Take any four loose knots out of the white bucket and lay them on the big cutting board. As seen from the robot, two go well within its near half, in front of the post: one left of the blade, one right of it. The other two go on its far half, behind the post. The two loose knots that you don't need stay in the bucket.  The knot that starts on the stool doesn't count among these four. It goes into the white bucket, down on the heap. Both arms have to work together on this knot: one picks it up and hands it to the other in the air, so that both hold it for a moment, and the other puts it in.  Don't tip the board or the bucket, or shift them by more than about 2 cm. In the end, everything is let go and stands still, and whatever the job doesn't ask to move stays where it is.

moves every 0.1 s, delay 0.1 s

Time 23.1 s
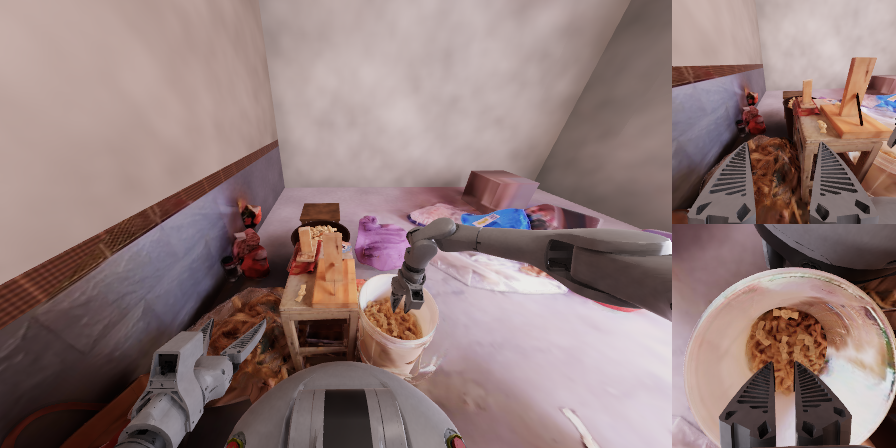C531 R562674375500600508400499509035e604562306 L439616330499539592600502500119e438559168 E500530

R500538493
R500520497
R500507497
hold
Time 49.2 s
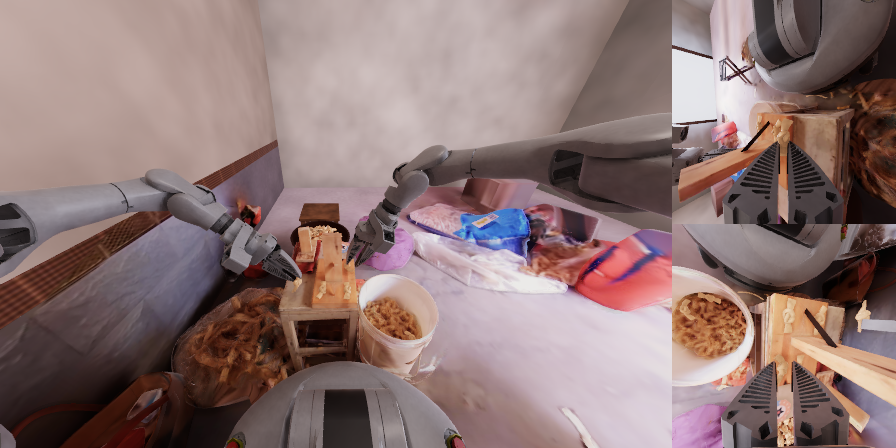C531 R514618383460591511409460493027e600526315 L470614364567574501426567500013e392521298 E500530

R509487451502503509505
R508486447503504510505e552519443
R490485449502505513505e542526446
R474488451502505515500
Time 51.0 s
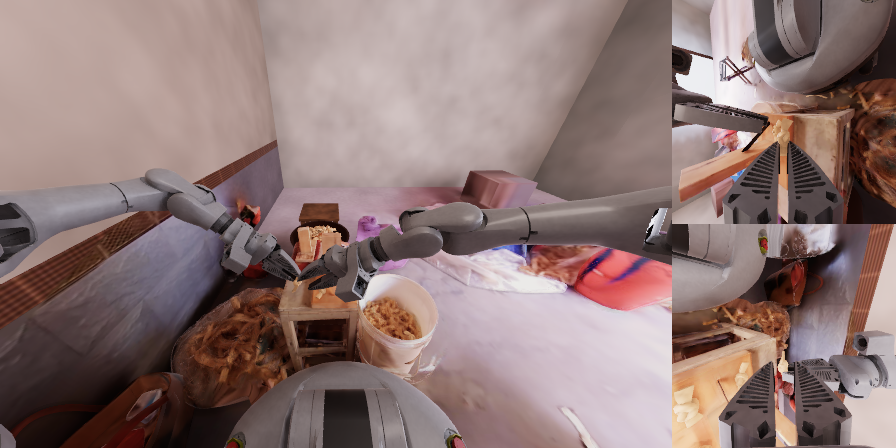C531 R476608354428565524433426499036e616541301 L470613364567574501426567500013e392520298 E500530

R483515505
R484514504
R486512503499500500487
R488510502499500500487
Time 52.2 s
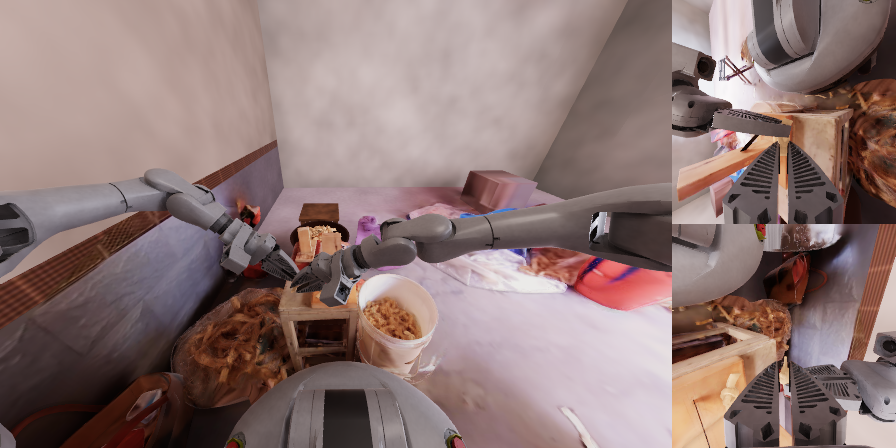C531 R468616356428565524433426500018e609544307 L470614364567574501426567499013e391520298 E500530

R498498500 L503499500
R498497500 L503499499
R498497499 L503499499
R499497500 L503499500
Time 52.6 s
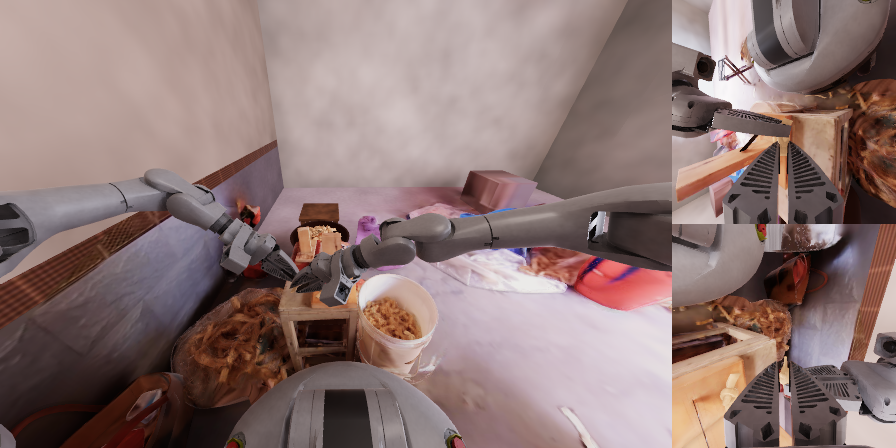C531 R468616356428566523432426500018e609544307 L469614364567574501426567499013e391520298 E500530

R499497500 L503499500
R499497500 L503499499
R498497499 L503498499500500500514
R498497499 L503498500500500500514
R499497500 L502499500500500499510
R499497500 L500500501
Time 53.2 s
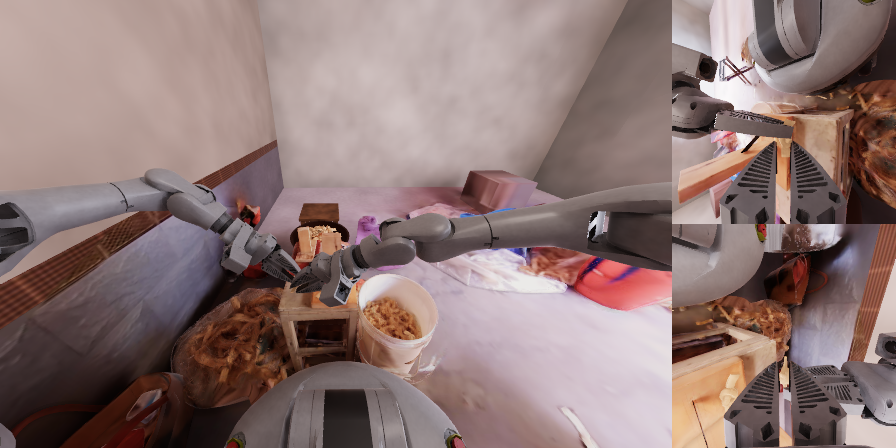C531 R468616356428566523432426499018e609544307 L470613363567574500426567499024e391520298 E500530

R499497500
R499497500
R499497500
R511489496 L491492501500500501507
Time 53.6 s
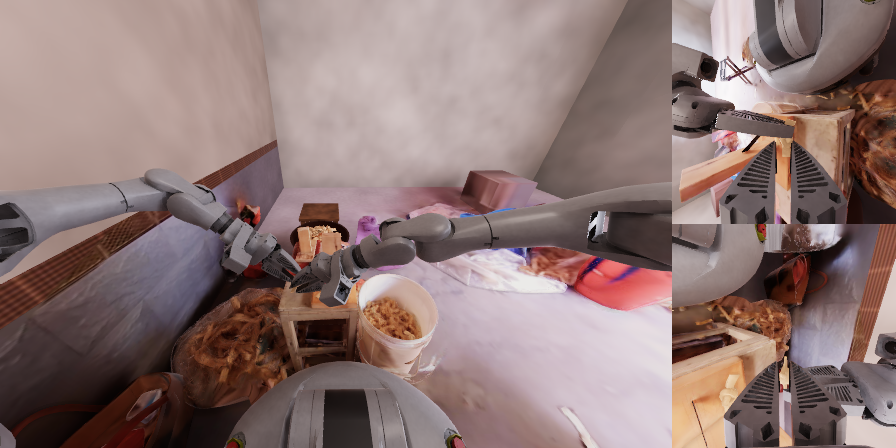C531 R468616356428566523433426499018e610543307 L470613363567574501426567499025e391520298 E500530

R523482492 L482484501500500501507
R544482489499501494490 L469478502500500508500
R559486487499501489490 L456479502501500516500
R565488492500500489490e527491464 L464475505502501514500
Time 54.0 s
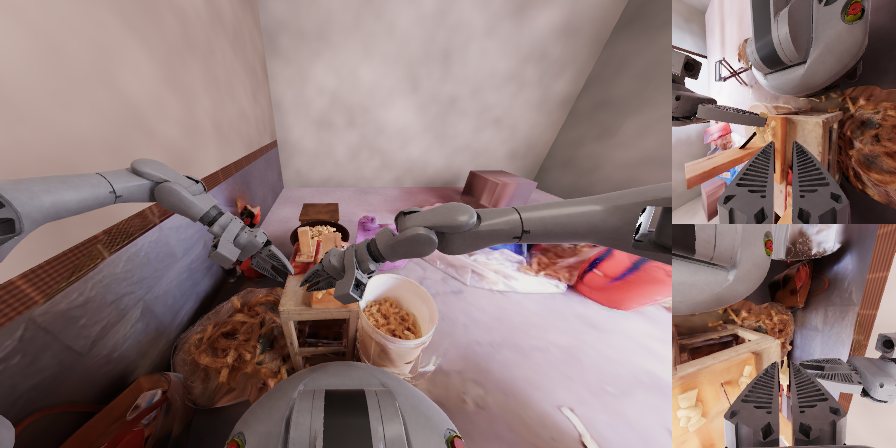C531 R480610352432569522429430500018e617540300 L461609362561579499421561498031e392516297 E500530

R567491498499500489490e522497466 L472478506502500511500
R568498505498500488490 L485488504502500506500
R568501512499500488490 L497492504
R566503518500500489490 L501498501
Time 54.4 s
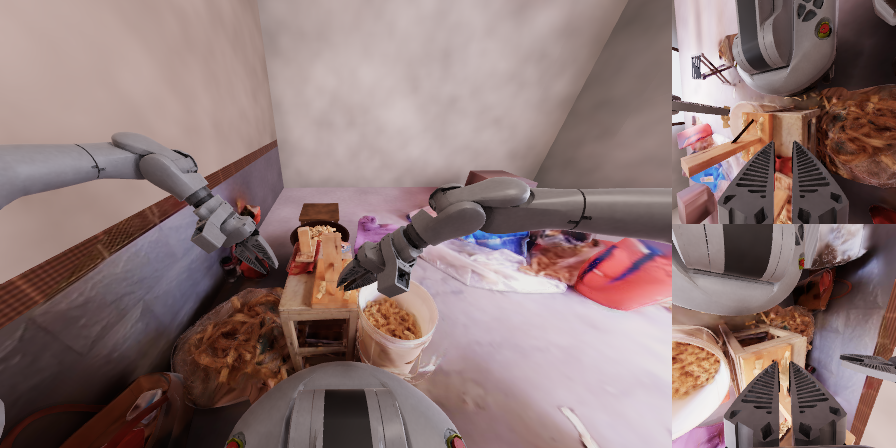C531 R507608351444581520418443500018e625537289 L451603363551586500414551499031e393508296 E500530

R565506519499501489490
R563514520499501488490
R561520520498500487490
R557531520498499485490e494508511 Le503494501
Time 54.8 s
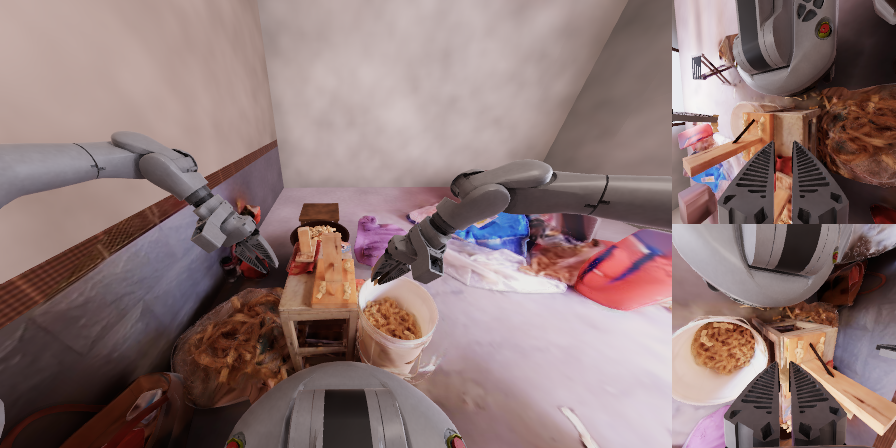C531 R532612359458589520410457500018e626536286 L451603363551586500414551499031e393508296 E500530

R551539520499499485490e492512515 Le503494501
R540556513497499486490 L501496503
R533559513497499485490 L501498501
R522563512497499486490
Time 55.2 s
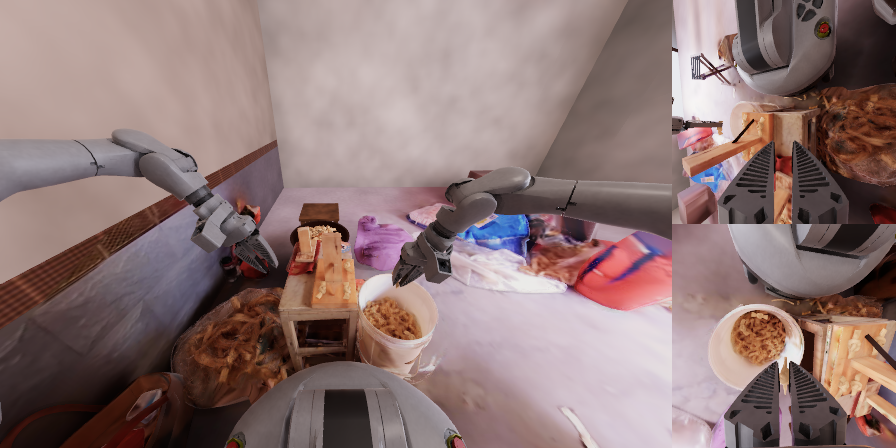C531 R552628369478596519403477500018e622539292 L451603363550586500414550499031e393506296 E500530

R514566512497499487490
R508569509497499488490e473531526
R505569508498499488490e470536523
R502573502497500493490
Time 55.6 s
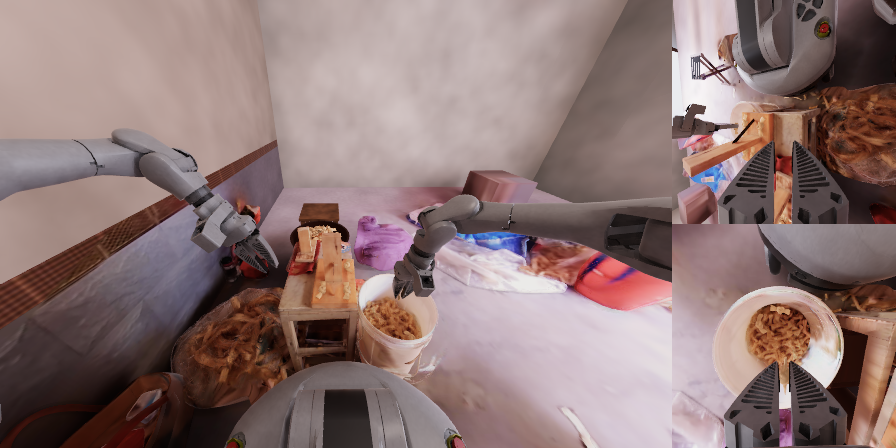C531 R558653376496598517400496499018e613548302 L451603363550586500414550499031e393506296 E500530

R500571502498500498490
R501571501
R501571499 Le504494502
R500559497 Le504494502
